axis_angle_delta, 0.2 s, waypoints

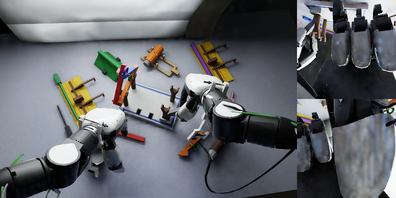R 409 -63 83, -5 57 -82, -91 31 28, 12, tips 24 91 78, 27 57 84, 23 74 8, 40 72 -2, 58 70 -13. L 311 104 80, -28 -63 -72, 95 -7 -31, 90, tips 31 -132 70, 34 -18 82, 15 -76 6, 30 -74 -6, 46 -72 -18. Camera 166 40 744, 40 -2 -92, -6 -100 0

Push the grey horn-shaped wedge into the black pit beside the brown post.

right position: -0.7 0.2 -0.4; rotation: -0.31 -0.95 0.02 6.1; gripper: 0.0; thumb: 0.0 0.0 0.0; index: 0.0 0.0 0.0
left position: 0.0 0.1 0.0; rotation: 0.21 -0.92 0.33 0.3; gripper: 9.6; thumb: 0.0 0.1 0.0; index: 0.0 -0.1 0.0
